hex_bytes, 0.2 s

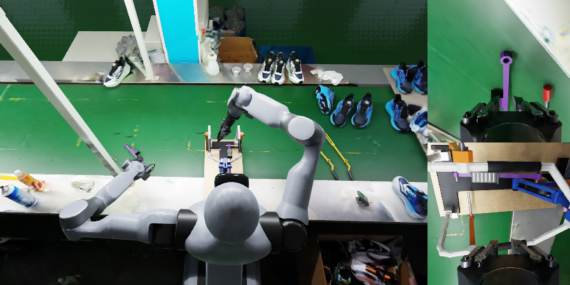R 14 1071 709, -41 89 -21, 4 -21 -98, 23. L -484 1285 705, -28 74 61, -70 28 -66, 24. Camera 1330, -1 84 54, 100 1 0

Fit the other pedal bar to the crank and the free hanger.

800800800800800800BC88027FE816800800800C00
